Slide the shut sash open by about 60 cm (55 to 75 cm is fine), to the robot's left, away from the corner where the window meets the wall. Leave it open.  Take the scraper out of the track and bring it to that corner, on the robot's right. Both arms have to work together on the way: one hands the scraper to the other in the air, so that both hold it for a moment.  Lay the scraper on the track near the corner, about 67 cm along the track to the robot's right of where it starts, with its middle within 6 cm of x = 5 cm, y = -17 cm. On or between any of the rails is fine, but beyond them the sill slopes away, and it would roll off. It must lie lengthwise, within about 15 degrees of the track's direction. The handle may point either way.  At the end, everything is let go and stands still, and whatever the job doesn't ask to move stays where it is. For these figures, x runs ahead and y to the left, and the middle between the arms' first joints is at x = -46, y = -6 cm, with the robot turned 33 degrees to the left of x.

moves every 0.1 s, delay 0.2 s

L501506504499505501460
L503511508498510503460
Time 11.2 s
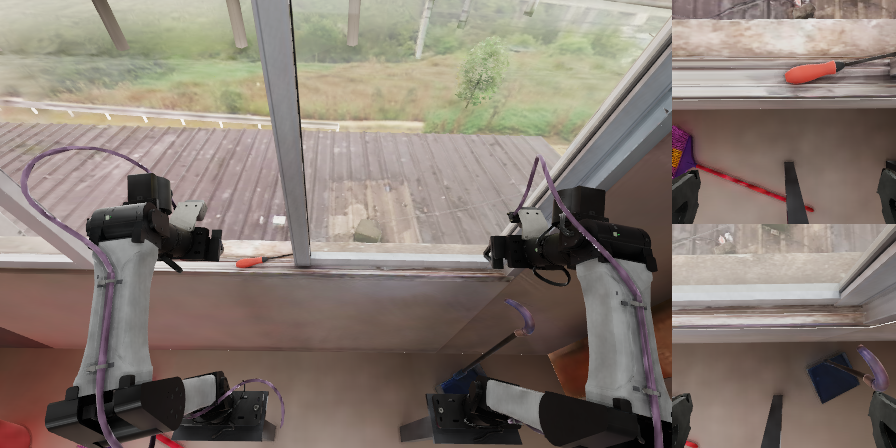C551 R602636340500587548600500499090 L427638342502590544600497500090

L506524516495522506473
L508534524493532508493
L510541529491540510500
L512544532492545511500
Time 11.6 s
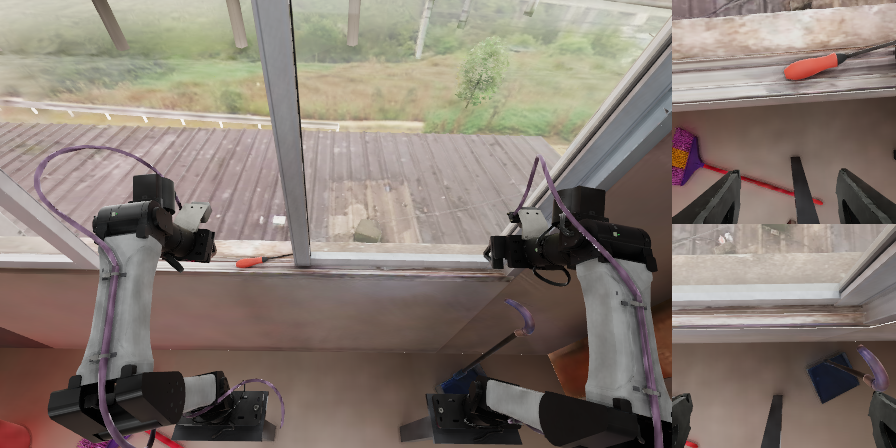C551 R602636340500587548600500499090 L428643344504592540599500490046

L512543532492548512500
L512543531492549512500
L511542531492549512500
L509539533493549512500
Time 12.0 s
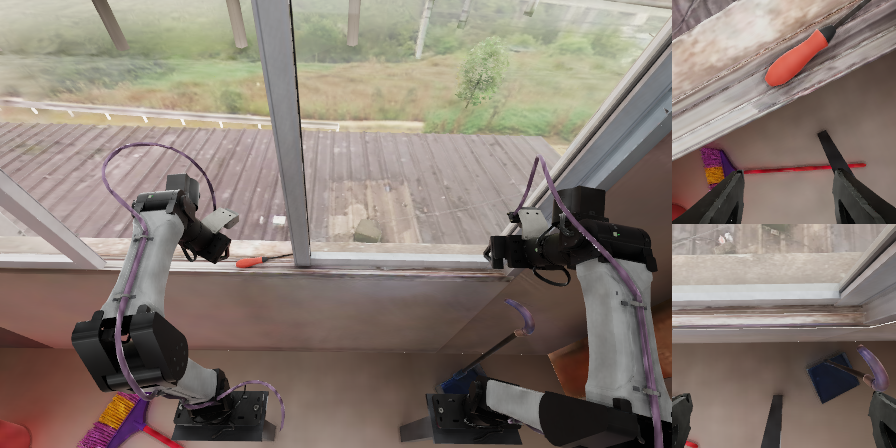C551 R602636340500587548600500499090 L430656351508596526589504455045

L507535533494548512500
L507535531494547512500
L505529525495540510500
L504524520495534509500
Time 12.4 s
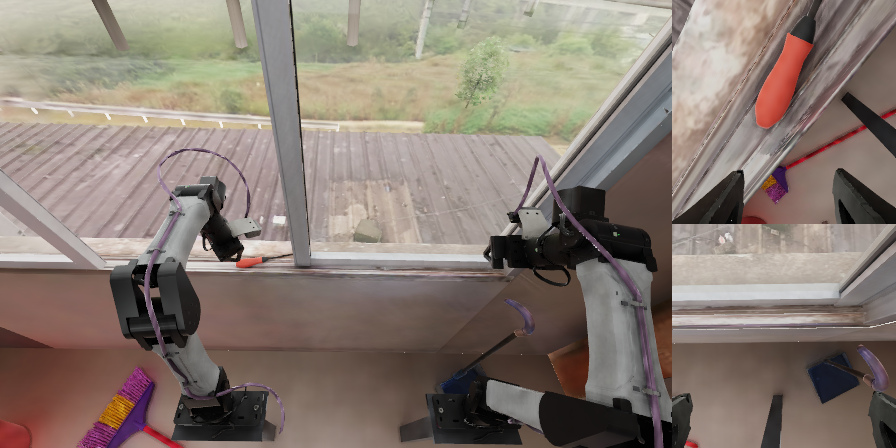C551 R602636340500587548600500499090 L434674361507599508554503416045

L500512511497522505500
L499504503497513501500
L499499498498506500500
L501498498498504499500
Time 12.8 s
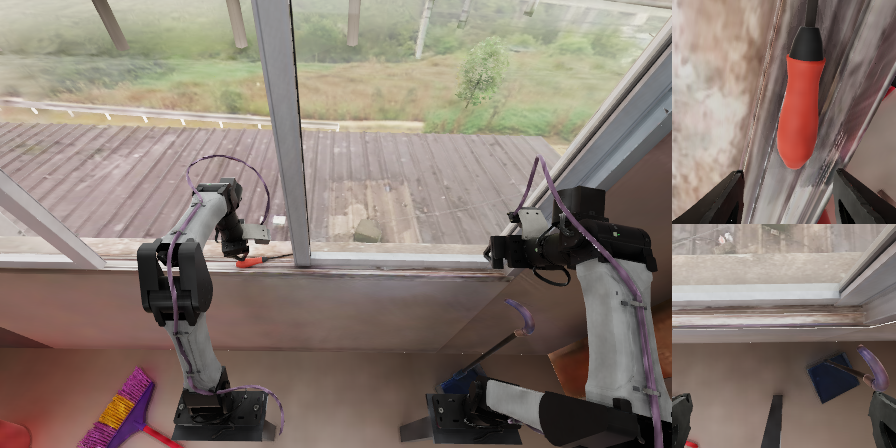C551 R602636340500587548600500499090 L435682367501600502525502403045

L501499498498502499500
L501498498
L501498498
L501498498
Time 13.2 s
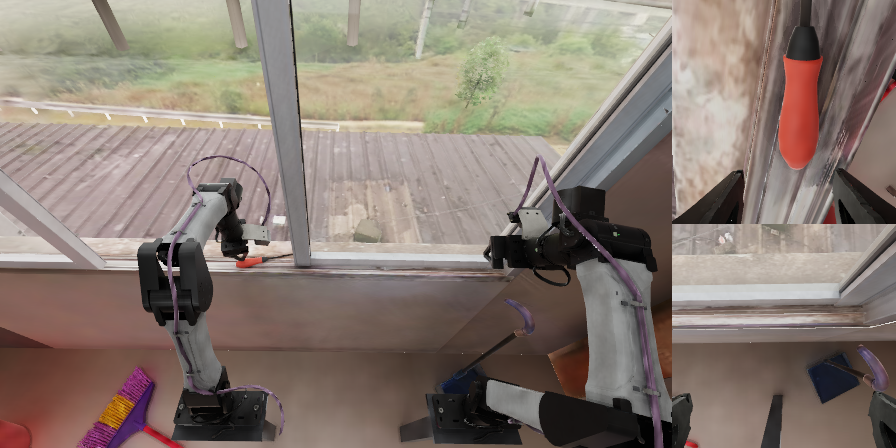C551 R602636340500587548600500499090 L435682367501600502522502402045

L501499497
L501499498
L501499497
L501500497
L501500497
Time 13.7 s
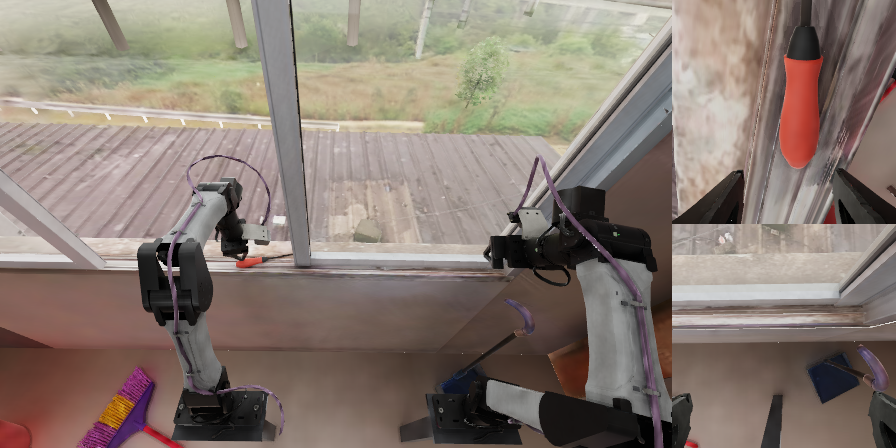C551 R602636340500587548600500499090 L435682368501600502521502402045

L501500497
L501500497
L502508495495501499500
L502515492492502499500
L502526491489502499500
L503533491487502499500
L503529492489501499500
L502521493492501499500
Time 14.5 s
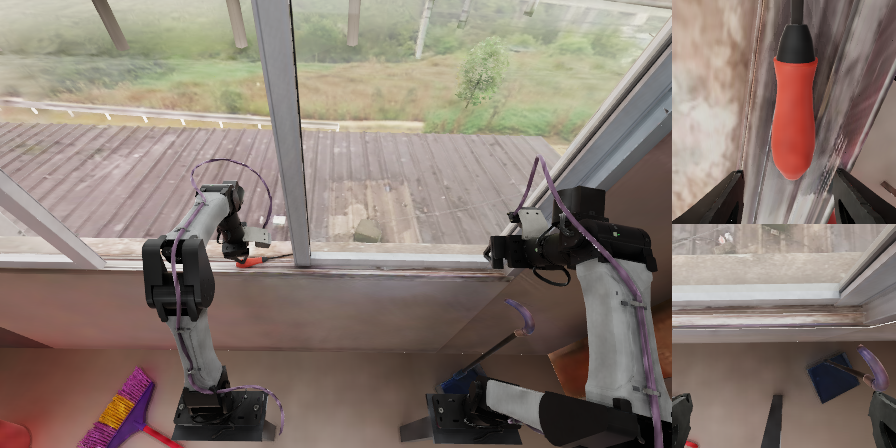C551 R602636340500587548600500499090 L435686367502600496520496402045

L502510495495501499485
L502504496497501499485
L502503496497500499492
L502503496
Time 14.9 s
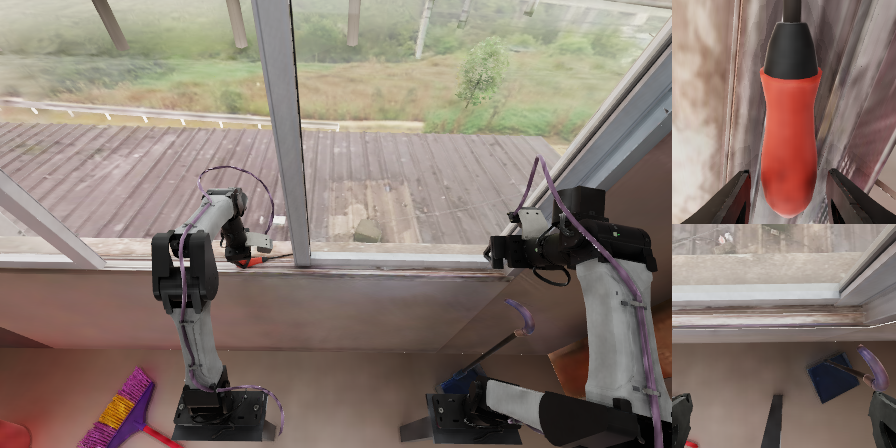C551 R602636340500587548600500499090 L435692366502599490520490403038

L502503496
L503502496
L503505496497500499500
L503508495496500499500
L502510495495500499500
L502511495495500499500
L502508495496500499500
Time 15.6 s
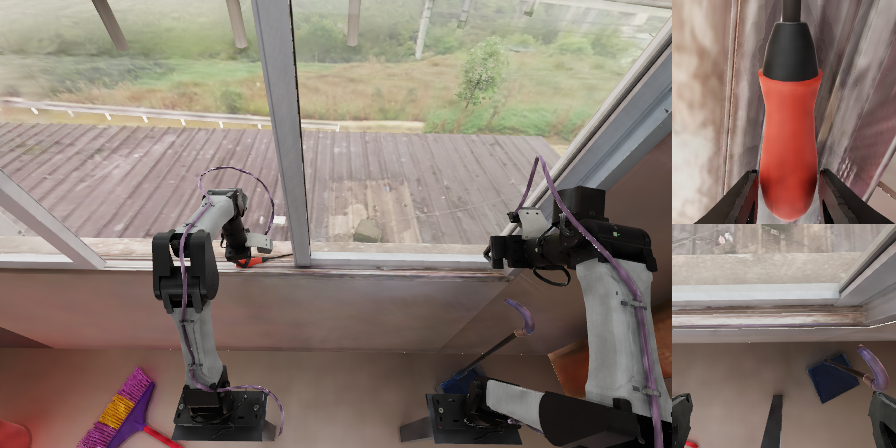C551 R602636340500587548600500499090 L435693366502599489520489403030

L502505496497500499500
L502505496497500499470
L503505496497500499470
L503504496497500499473
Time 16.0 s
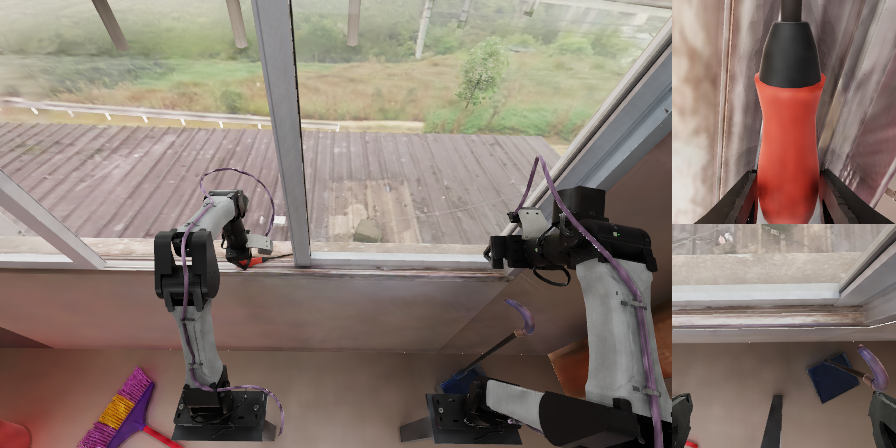C551 R602636340500587548600500499090 L435694365502599487520487403029

L503503496497500499473
R492499499502498502466 L496493496500498500473
R485499499504496504466 L490484496503497500490
R467498498509491509482 L479462492512491498490
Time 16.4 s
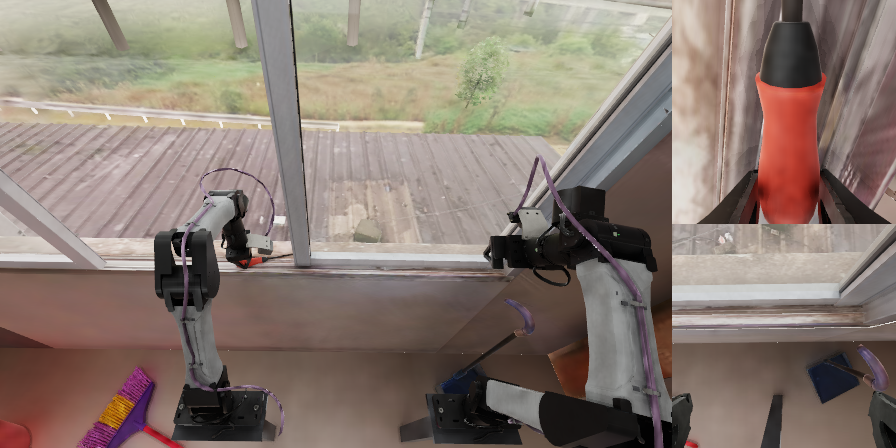C551 R602636340500587548600500499082 L435694365502599487520487403028

R452493498515486513500 L468440488520485497490
R440489499519483517500 L476430473528478491490
R436485502522482519500 L492433464533475486490
R433484504523481520500 L514450453534474480490
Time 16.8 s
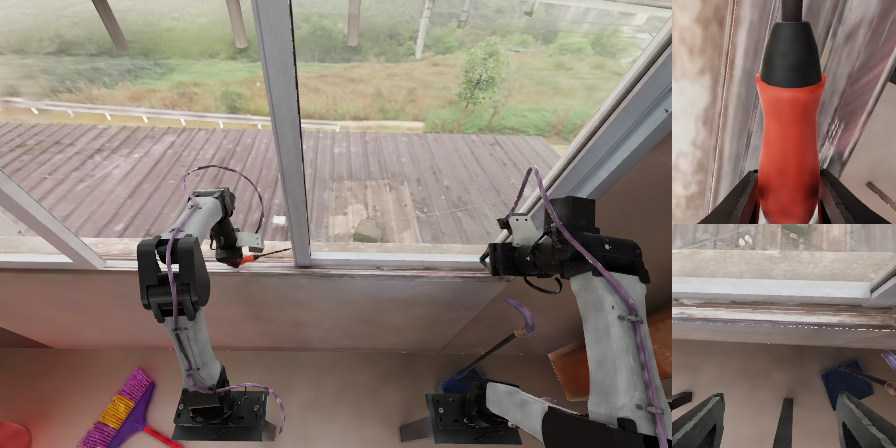C551 R595638337493586550600505505056 L430689363503600494525493404028

R433484506523481521500 L525460454534474476490
R433482506523481522500 L537462460534477470490
R434479506524482522500 L546458466534480466490
R434476506524482523500 L567456480529493460490
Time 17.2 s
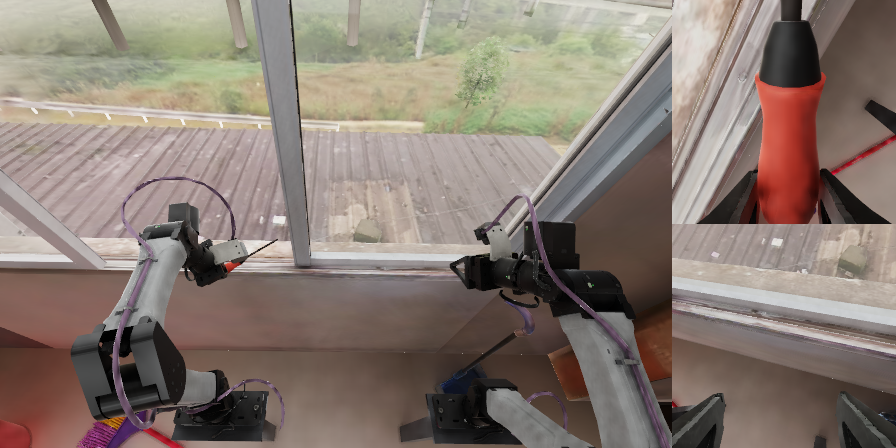C551 R576638334468573560594519527056 L429671345512596527550518415028

R434474506525483523500 L582456490523504457490
R434471506525483524500 L596452500519516454490
R434469505526483524500 L601447503517522453490
R436466504526483525500 L600439504511525454490
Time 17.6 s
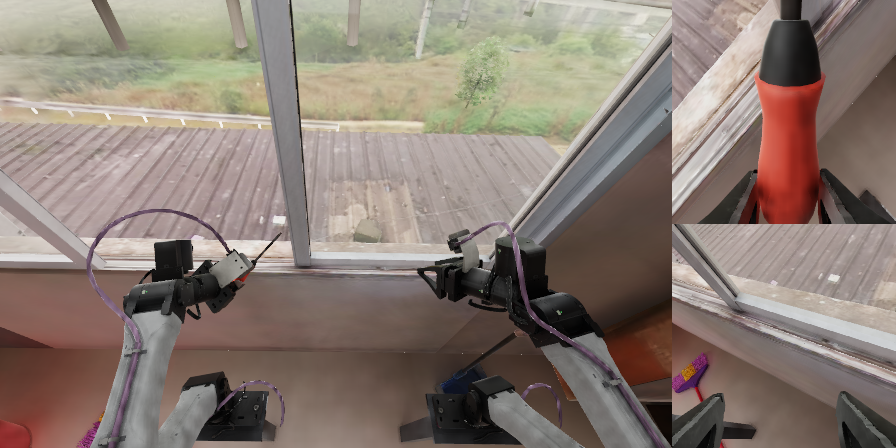C551 R553639332441553561580532551056 L449659333538573557565522428028

R437463503527484526500 L599429503508528455490
R439461503527484526500 L595426503504530459490
R440460501527484526500 L590424501501532462490
R450462501524487523500 L574435499498528469490
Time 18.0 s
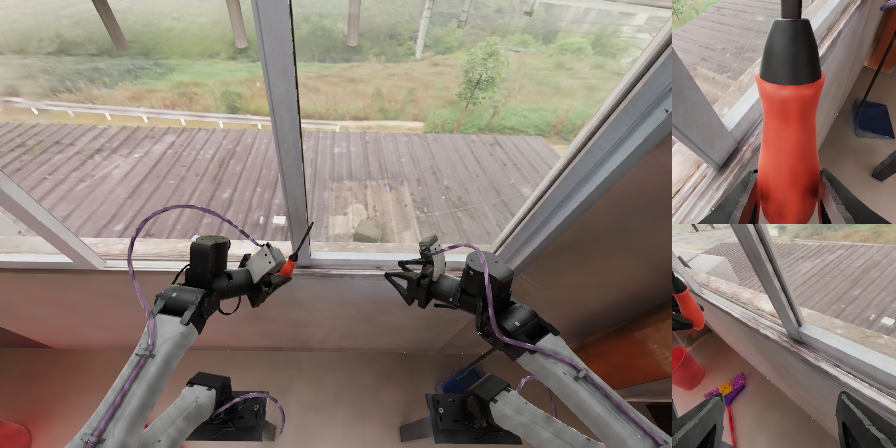C551 R536639331424533556564535568056 L476649333573550547552505415028

R460461498522489521500 L559445494497524474490
R478460497519493517500 L537464490496517482490
R490462498516496513500 L522481489495512489490
R497472498511498508500 L507493494496505495490
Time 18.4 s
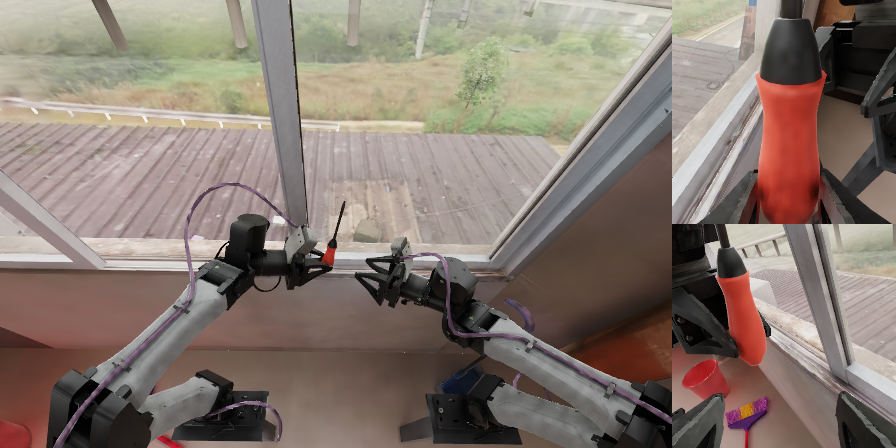C551 R517638331412511546547534582056 L502639334594528517523481404028

R498481497507499505500 L500501500497501499490
R498487498505499504500
R498488498505499504500
R498488497505499504500 L500495499502501498490
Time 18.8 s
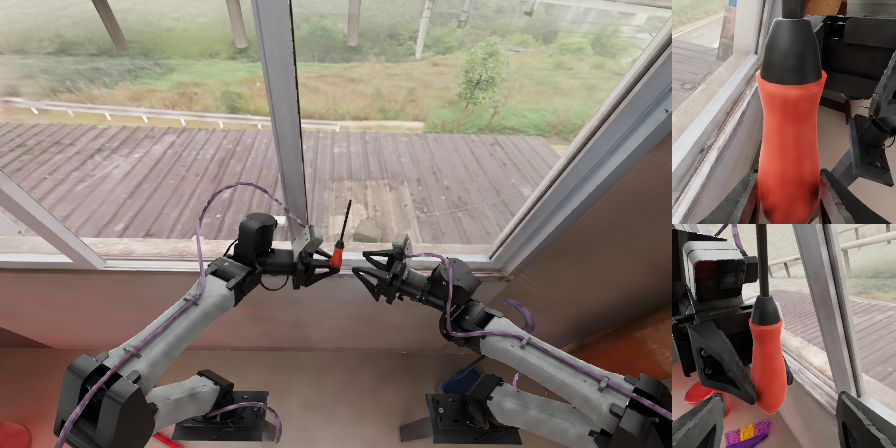C551 R516633331411502545544530585056 L505639332596527511518473405028

R498489498504499503500 L500493499503500497490
R498491498503499503500 L501493499503500497490
R498491497503498503500 L501493499503501497490
R498491497503498503500 L500493499504501497490
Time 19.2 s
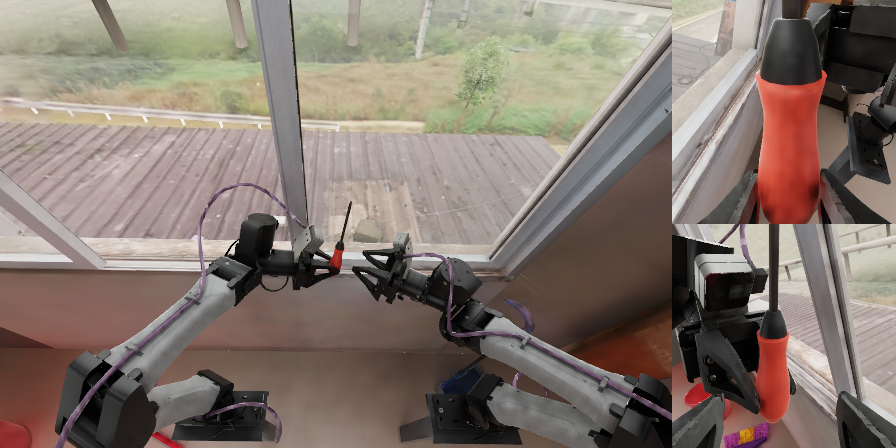C551 R516632331411500545543530585056 L505640332596528510518472406028

R498491498503499502500 L500493499504501497490
R499492498503499502500 L500493499504501497490
R499491498503499502500 L501493499504501497490
R498491498503499503500 L500493499504501497490
R499491498503499503500 L500493499504501497490
R499491498503499503500 L501493499504501497490
R499491498503499502500 L501493499504501497490
R491490501503498502500 L500493499504501497490
R484488505503497502500 L500493499504501497490
R474485509502495502500 L500493499504501497490
R468478512504495503500 L501493499504501497490
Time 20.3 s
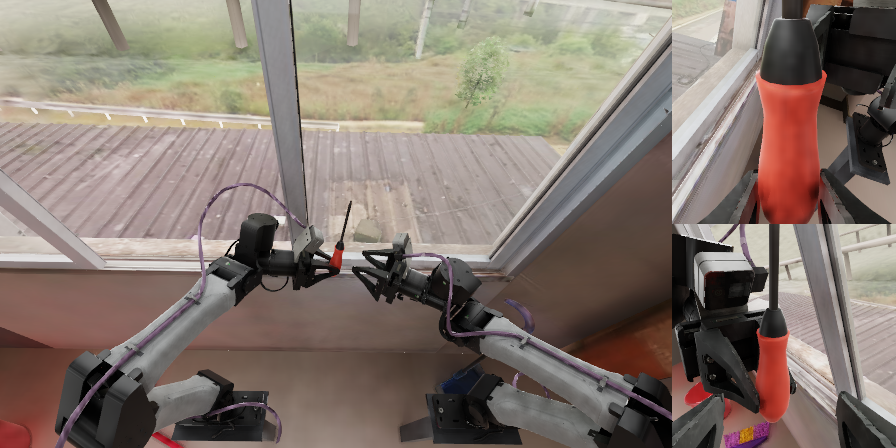C551 R516632331411501545543530585056 L505640332596528510518471406028

R471475509505495503500 L500493499504501497490
R475477507505496504500 L500493499503501498490
R484480503505497504500 L500494499503501498490
R489483501504498504500 L500494499503501498490
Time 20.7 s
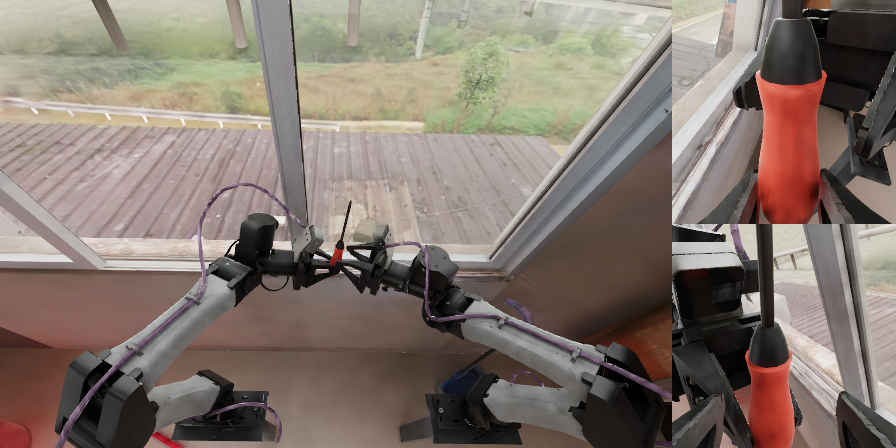C551 R507633336409505541540531586056 L505640333596527510518472406028

R493483500505498504460 L500494499502501498490
R495481499505498504460 L500494499502500498490
R496481499505499504463 L500494499502500498490
R497482501505500504476 L500494498503501498490
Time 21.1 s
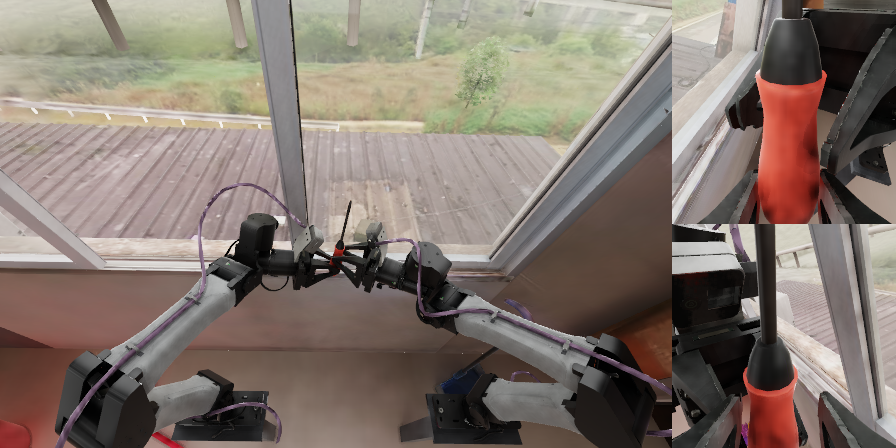C551 R504633336408505540539532586038 L505640332596527510518472406028

R497482501505500504477 L500494498503501498490
R497482501505500504477 L500494498503501498490
R497482501505500504490 L500494498503501498490
R497482501505500504490 L500494498503501498490
R498482501505500504490 L500494498502501498490
R498483501504500504490 L501495498
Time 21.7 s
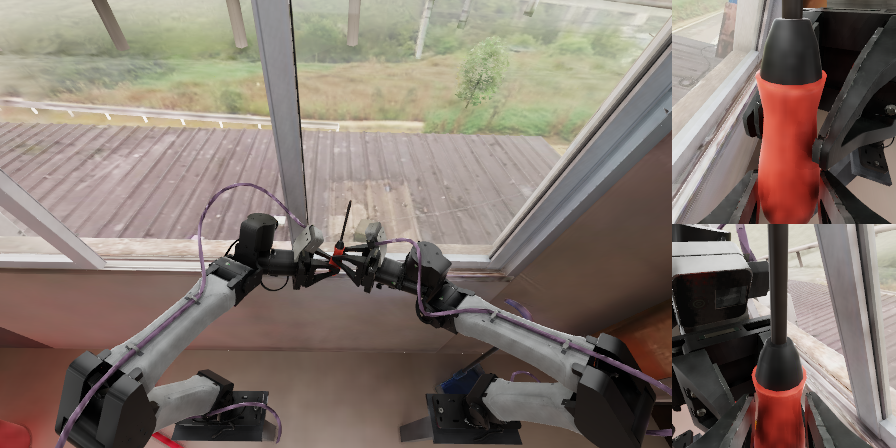C551 R504633336408505538538532587025 L505640333596527510518472406028

R499486500503500504490 L501497497
R499487500503500504490 L501498497
R499487500503500504490 L501499497
R499487500503500504490 L501499497
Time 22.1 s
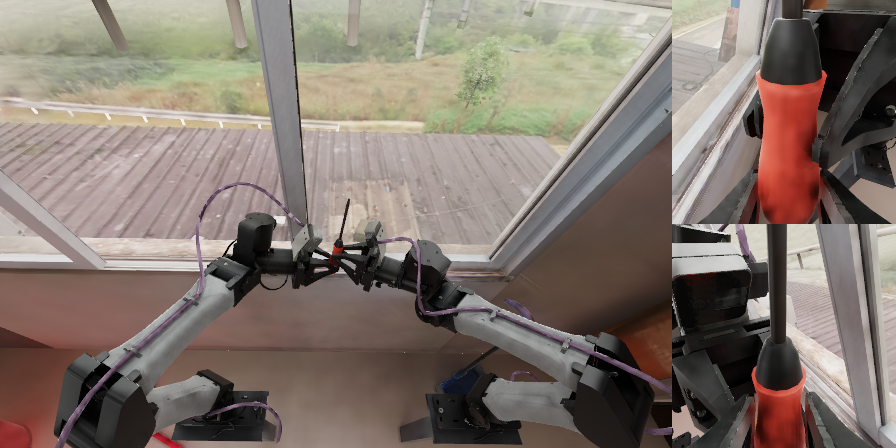C551 R503631336408504538538530588025 L505639333596526512519474405028

R499487500503500504490 L501499497
R500488500503500504490 L501499497
R500488500503500503490 L501499498
R500488500502500503490 L501499498
R500488500502500503490 L501500498
R500489499502500503490 L501500498
R500490499502500503490 L501501497
R500490499502500503490 L501501497
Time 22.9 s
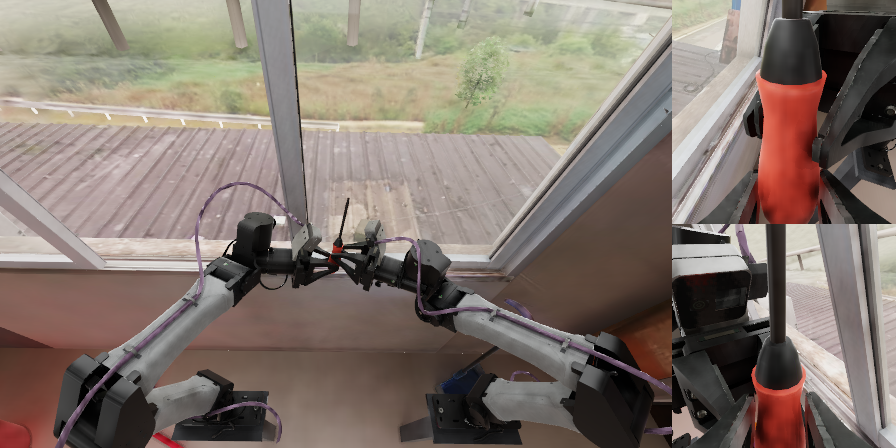C551 R503631336408503538538530588025 L505638333596525512519474405028

R500490499502500503490 L501501497
R500490499502500503490 L501501497
R500490499502500503490 L501501497
R500490499502500503490 L501501497
R500490499502500503490 L501501497
R500491499502500503490 L501502497
R500491499502500503490 L501502498
R500492500 L501502498
R500492499 L501503497
R500493499 L501503497
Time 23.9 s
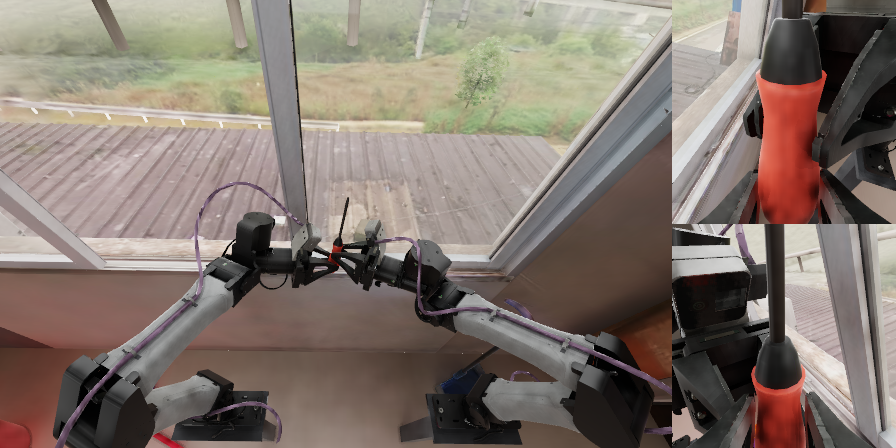C551 R503630336408503538538529588025 L505638333596525512519475405028

R500493499 L501503497
R500493499 L501503497
R500493499 L501503497
R500493499 L501503497
R500493499 L501503497
R500493499 L501503497
R500493499 L501503498
R500494499 L501503498
R500493499 L501503498
R500494499 L501503498499501500523
R500494499 L501503498499501501523
R500494499 L501503498499501501520
R502509501498500497490 L498502506500497501500
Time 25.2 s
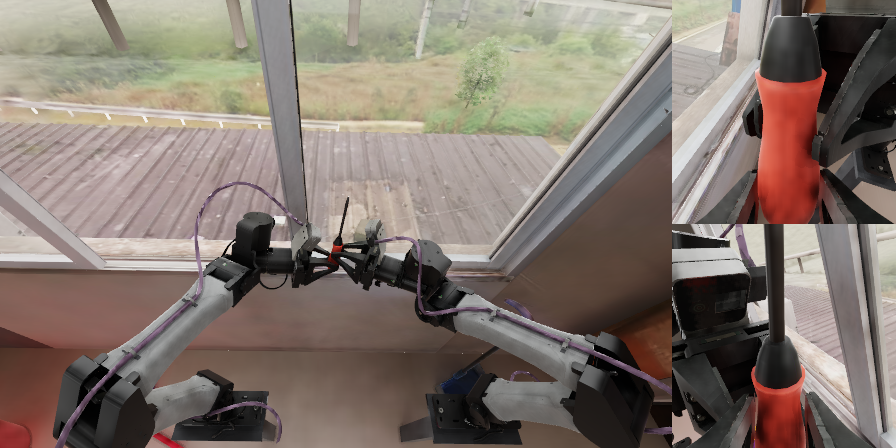C551 R503628336408499538537529588025 L505638332596524510517474405039

R502523503495501493490 L497502510501495502500
R502528503494501491490 L497502512502494502500
R512530498493501490490 L489500512502493502500
R522531494493501490490 L481497511502493502500
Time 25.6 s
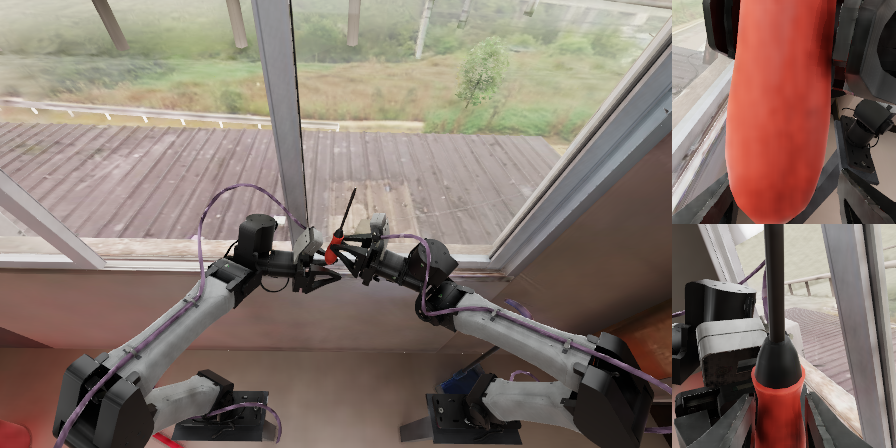C551 R502621335408490538534527590025 L506638330597523505512472405049

R546538489494502484490 L474493516504484502500
R565550488495504476490 L469488523507476503500
R576568495496506463490 L474487529508467503500
R576582498497507454490 L479489537507461504500
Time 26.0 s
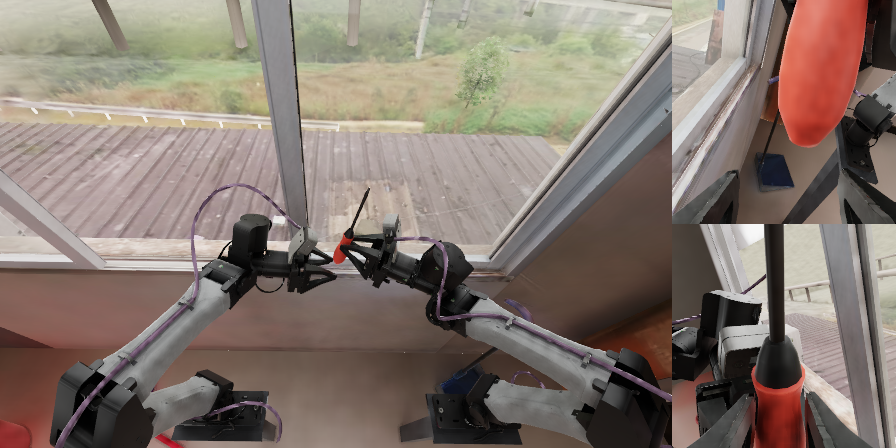C551 R511617333409488539535524590025 L502637329597523508515473405049

R574597500494506446490 L484493543506456504500
R574602498491504443490 L487491547507454503500
R575597493488501443490 L486488550509452503460
R578593486485498443490 L482485553510450502460
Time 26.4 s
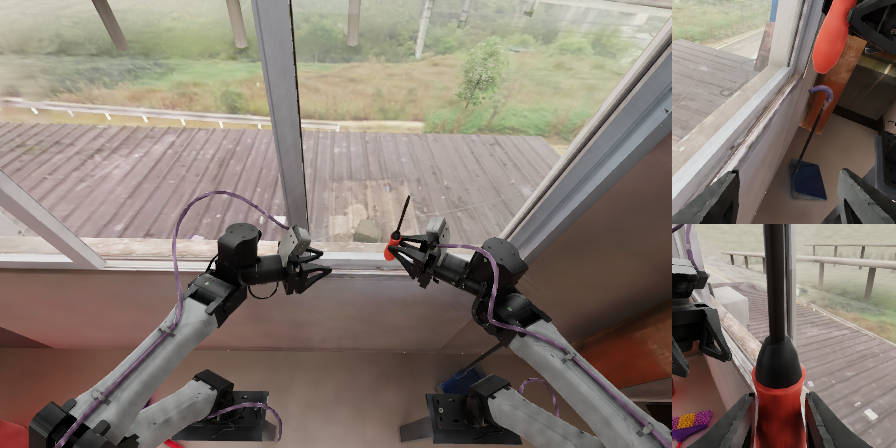C551 R533622336415505552553502585025 L499634332592525530535478409049

R577590480481495444490 L479482554510448501469
R575590475477493446490 L476480553511447500490
R575588470474492448490 L474478553511447499500
R575584466472490450490 L472473552512447499500
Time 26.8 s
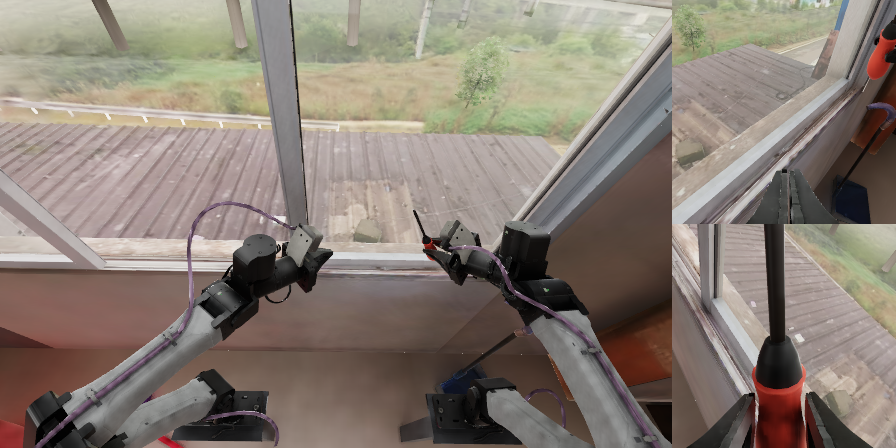C551 R560637344438545564556467576025 L502635339575527561566486426000

R576577465468487453490 L470466550513447497500
R577572464464485456490 L470461546514448496500
R575568462460483461490 L469462538514454495500
R572564459457482464490 L469465532513459495500
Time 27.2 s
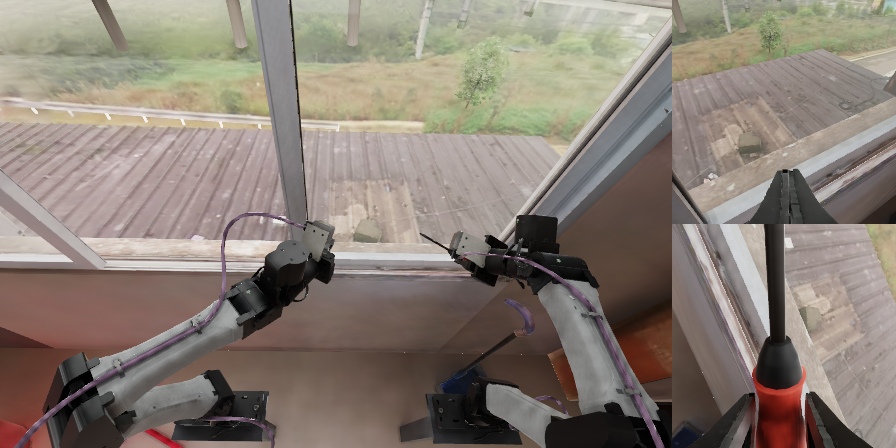C551 R586653348470576558536453580025 L503636350547527584588495453000

R558556456459483472490 L467475523509468498500
R545547454462485478490 L468483517506476500500
R523535457471488488490 L471485512504482500500
R507525463478491495490 L476486510504485499500
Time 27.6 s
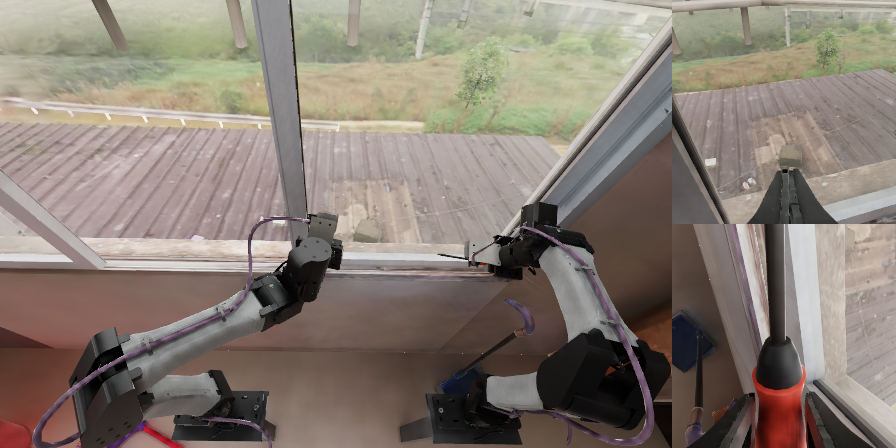C551 R610665350500592538512462592025 L501633356523521595597499476000

R497521465482493501490 L479486509503487499500
R493520465482495503490 L481486508504488499500
R492521463482496505490 L482486508504488499500
R490522461481496506490 L482485508504488499500
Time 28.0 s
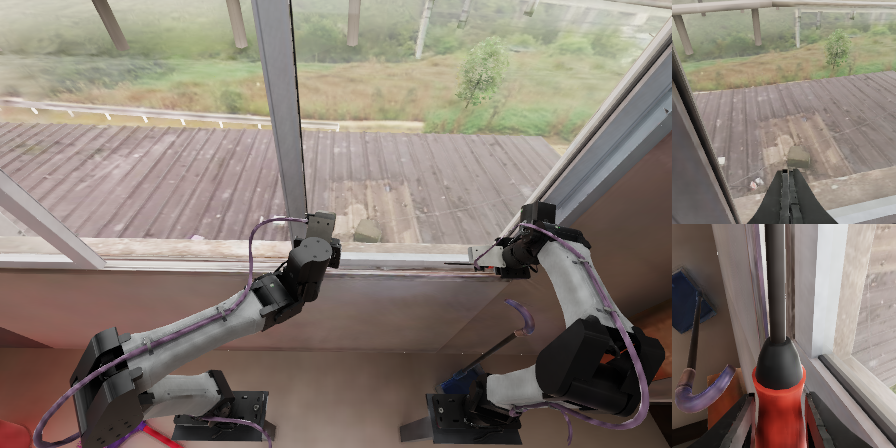C551 R616668351511593534503465594025 L499633357520521596598500480000

R490522461481496506490 L481485508504488498500
R489522460480496506490 L481485508504488498500
R489523460480497507490 L482485508504488498500
R490523460480497507490 L482485508504488498500
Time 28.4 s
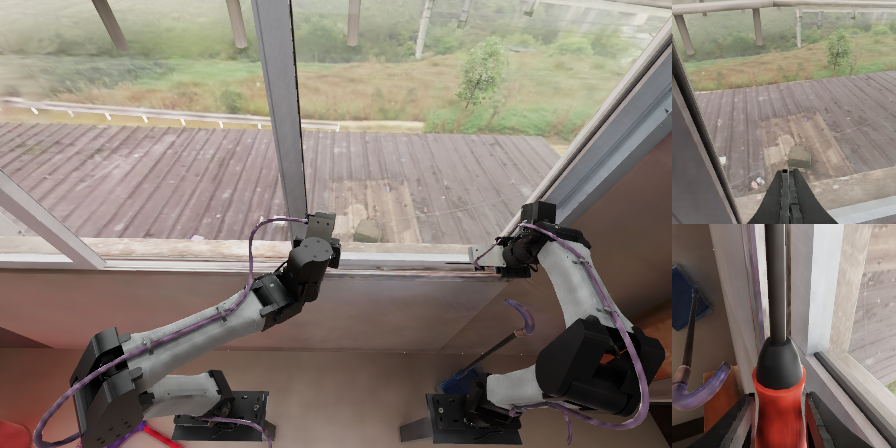C551 R616667351511593535502465594025 L499633357519521596598500480000

R490523460480497507490 L482485508504488498500
R489523460480497507490 L482486509503488498500
R489522460480497507490 L482486509503488498500
R489522460480497507490 L482486509504489498500
R489523460480497507490 L483485508504489499500
R500500500500500500490 L500500500500500500500
hold
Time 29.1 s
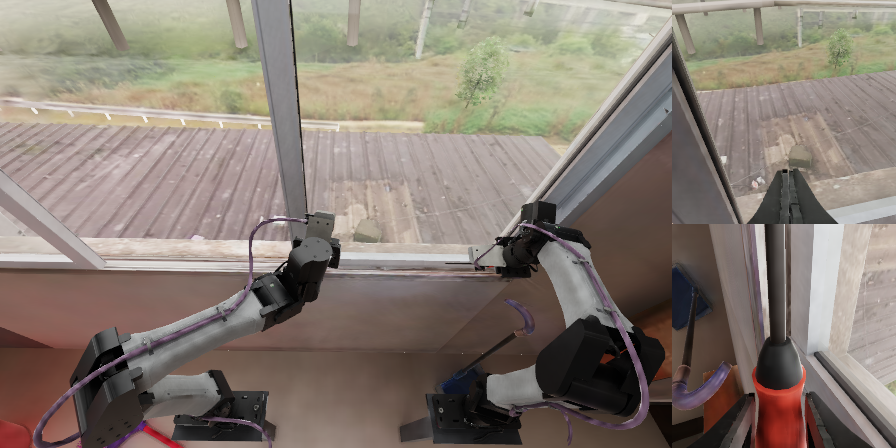C551 R616667351512593535501465594025 L499633357519521596598500481000

R500502495 L496499502
R494514481490499503490 L490498504501495501500
R491522471485498505490 L487496506502493501500
R490524468484498505490 L486496506502492501500
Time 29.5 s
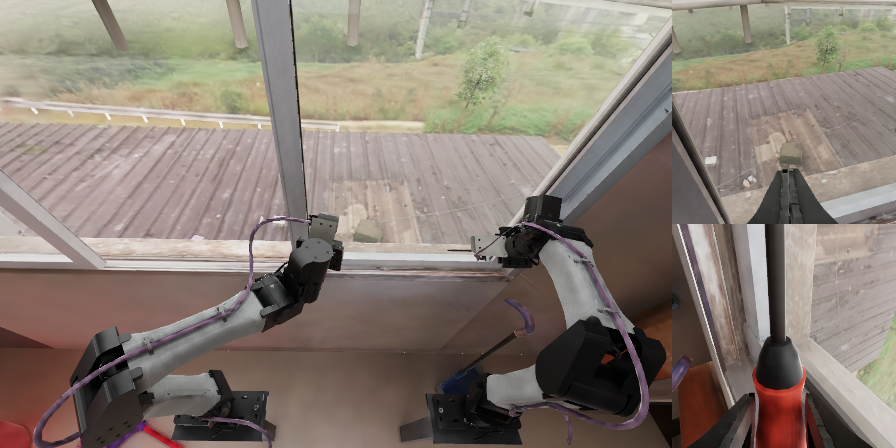C551 R619662359516587547501452588025 L502634356525522594597499475000

R490524467483498506490 L485496507502491501500
R490525467483498506490 L484495507502491501500
R490525466483498506490 L484495507502491501500
R490525466483498506490 L484495507502491501500
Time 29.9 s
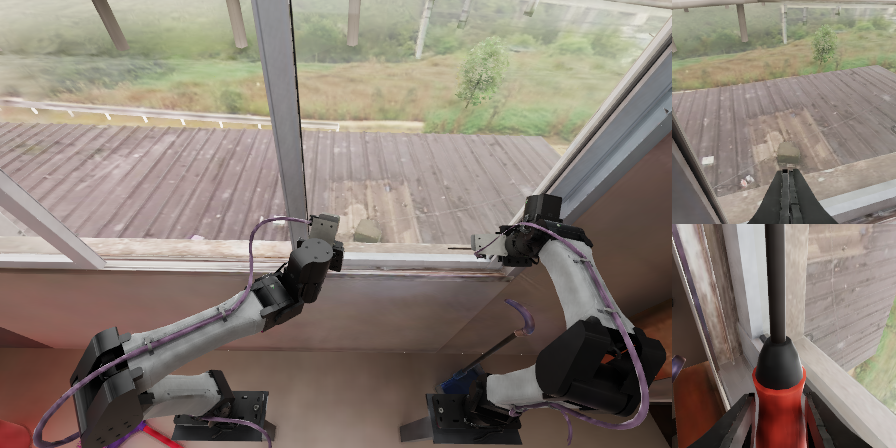C551 R619661360517586548501451587025 L502634355526523594596499473000

R485530458478497507490 L484495507502490500500
R475537443470495511490 L484495507502490500500
R470540435465495512490 L485495506502491500500
R473538437467495512490 L486495506502491501500
R479533445471496510490 L486495506502491501500
R484529452475497509490 L486495506502491501500
R485527456477497508490 L486495506502491500500
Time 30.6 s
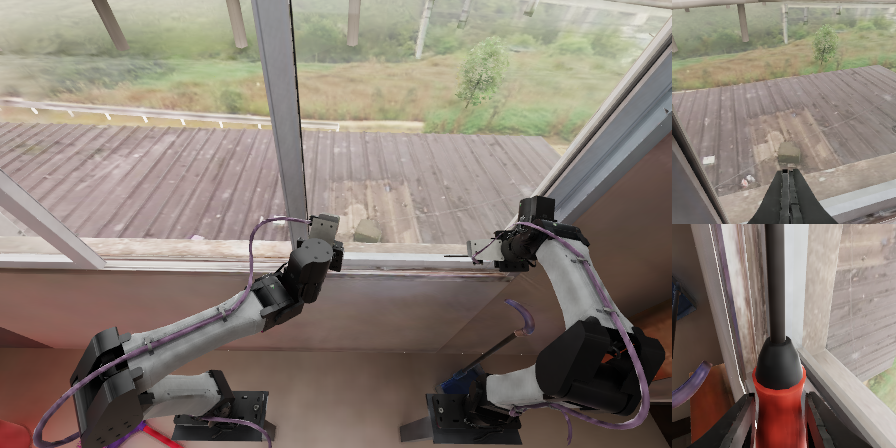C551 R616664355513591540500460592025 L502634355526523594597499474000

R486526457478497508490 L486495506502492500500
R486526458478497508490 L488495505502493500500
R486526458478497508490 L489495505502493500500
R486526458479497508490 L490495504502494500500
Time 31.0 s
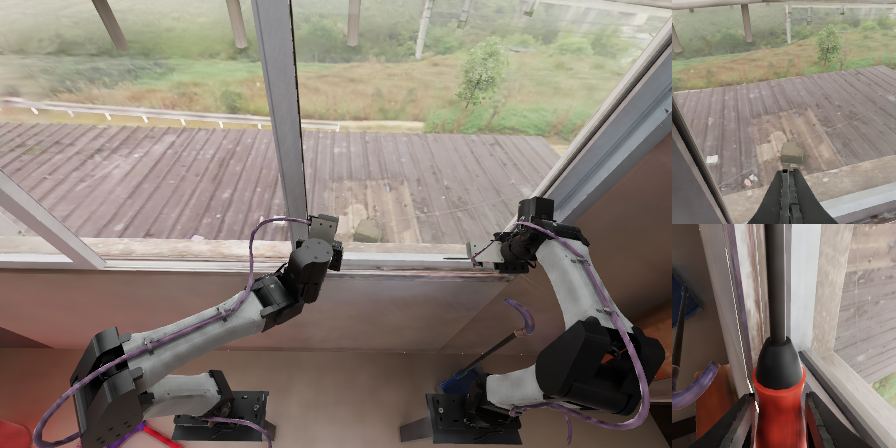C551 R615665354513592538500462592025 L501634356524523594597500475000

R486526458479497508490 L490495504502494500500
R486526458479497508490 L490495504502494500500
R486526458479497508490 L490495504502494500500
R486526458479497508490 L490495504502494500500
R487525459479498508490 L490495504502494500500
R488522462481498507490 L491495504502494500500
R490518467483499506490 L492495504502495500500
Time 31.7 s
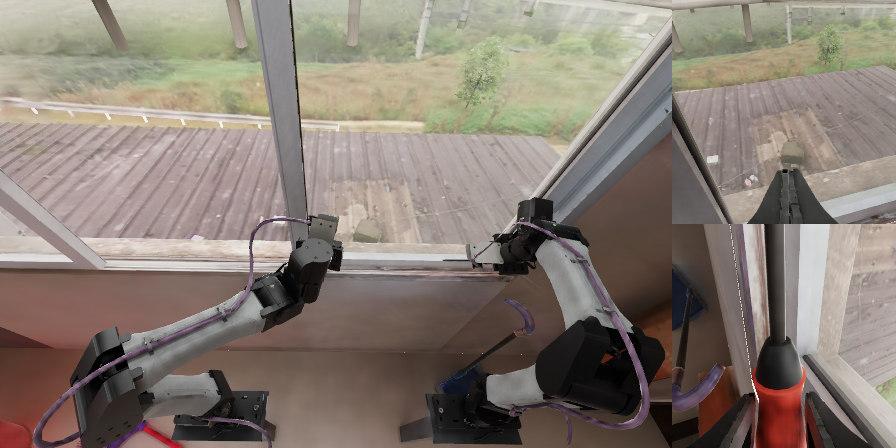C551 R614666352511593536500464593025 L501634356524523595597500476000

R492515471485499505490 L494496503501496499500
R492514472486499504490 L495496503501497499500
R492513472486499504490 L496496502
R493513472487499504490 L496496502
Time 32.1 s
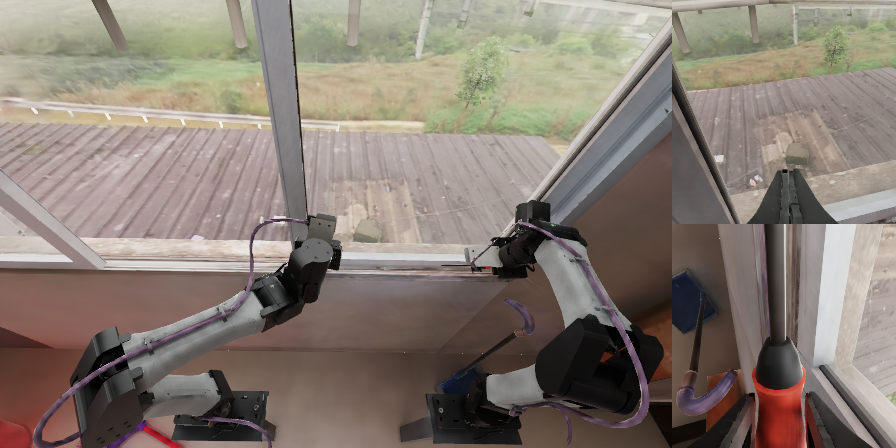C551 R613668350509594532500468595025 L500634356521522595598501478000

R493513472487499504490 L496496502
R493513473487499504490 L496496502
R493512473487499504490 L497496502
R493511473487500504490 L497496502
R493511474487500504490 L498496502
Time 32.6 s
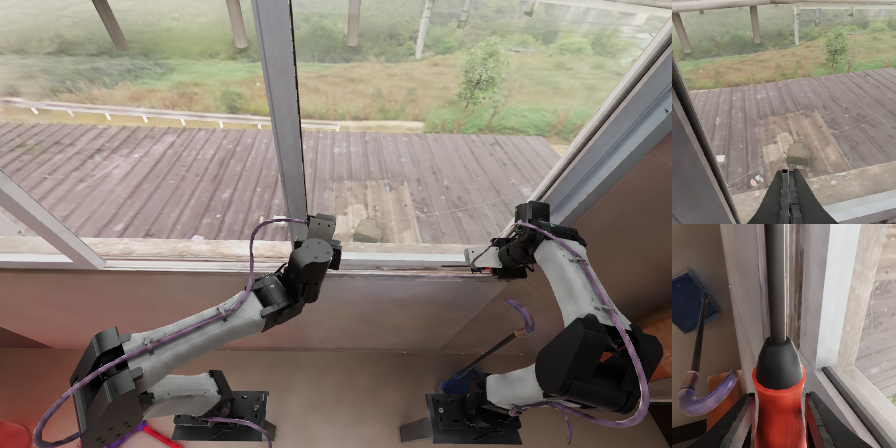C551 R613668350509595531500469595025 L500634356520522595598501479000

R493511473487500504490 L498497502
R493511473487500504490 L498497502
R493511473487500504490 L498497502
R493511473487500504490 L498497502
R493511473487500504490 L498497502
R493511475488500504490 L499497501
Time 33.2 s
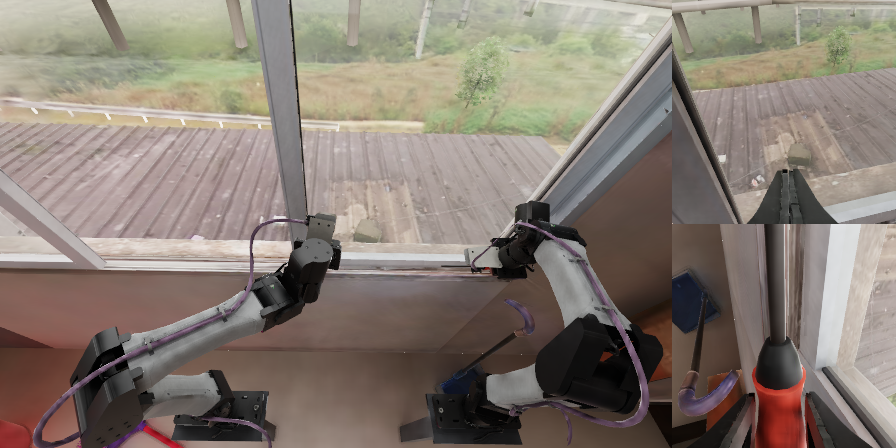C551 R613668350509595531500469595025 L499634356520522596598501480000

R494509478489500503490 L499497501
R496508482491500503490 L500497501
R496506485493500502490 L500497501
R497505486493500502490 L500497500
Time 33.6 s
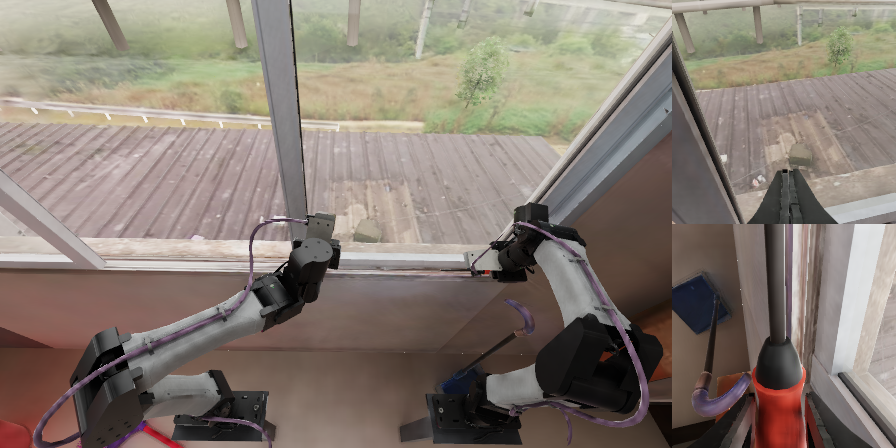C551 R612669347507596526500473596025 L499634357519522596598501480000

R497505486494500502490 L500497500
R497505487494500502490 L500497500
R497505487494500502490 L501497500
R497505487494500502490 L501497500
R497505487494500502490 L501497500
R497505487494500502490 L501497500
R498504488494500502490 L501497500
R499503491496500501490 L501497500
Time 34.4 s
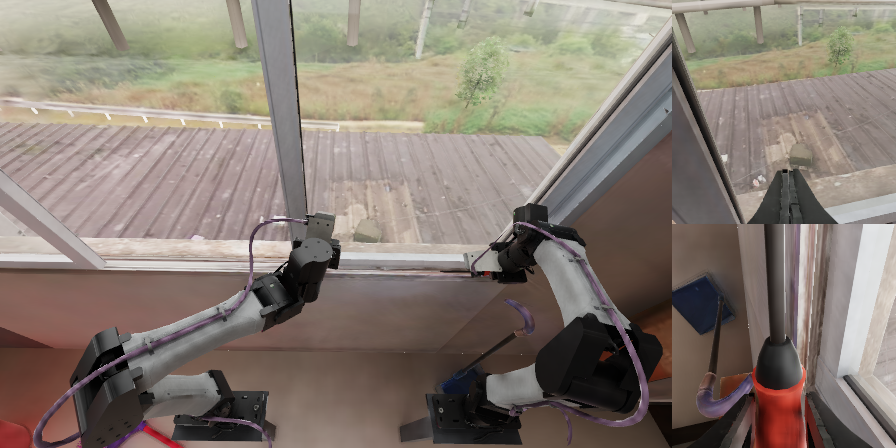C551 R612670346507597525500475597025 L499634357519522596598501481000

R500502495 L501497500
R500501498 L501497500
L497493503502497499500
L488486506503492498500
